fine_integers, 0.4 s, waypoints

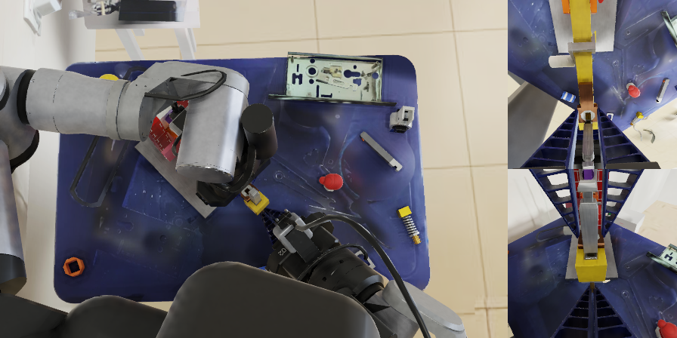R 257 15 140, 42 77 -47, 88 -48 0, 5. L 281 57 200, -4 -9 -100, 87 -48 0, 26. Camera 138 -1 1166, 18 5 -98, 28 -96 0
25749,1477,13982,-19955,-11873,-11947,490,28071,5730,19990,26591,15657,-1263,2586

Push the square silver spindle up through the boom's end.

25773,1464,13976,-19956,-11873,-11959,0,27950,5543,20015,26577,15689,-1261,0
